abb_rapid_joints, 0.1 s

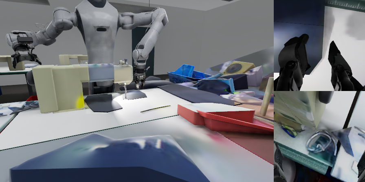R joints -147 -60 147 -122 -33 -42 30, 250 -442 231, 75 32 -59, 38 -93 -2, 121. L joints -10 -50 56 -110 115 -37 0, 264 244 37, -1 0 -100, -16 99 0, 29. Camera 1241 -180 308, -89 36 -27, 38 93 0
T_ROB_R: MoveAbsJ [-146.9,-59.8,146.8,-122.2,-32.8,-41.8,29.6], vmax, fine, tool0;
T_ROB_R: g_MoveTo 120.6;
T_ROB_L: MoveAbsJ [-9.9,-50.2,56.1,-109.8,115.3,-36.8,0.3], vmax, fine, tool0;
T_ROB_L: g_MoveTo 28.8;

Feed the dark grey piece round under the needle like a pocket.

T_ROB_L: MoveAbsJ [-9.6,-50.4,56.4,-110.1,115.8,-36.8,-0.7], vmax, fine, tool0;
T_ROB_L: g_MoveTo 30.0;
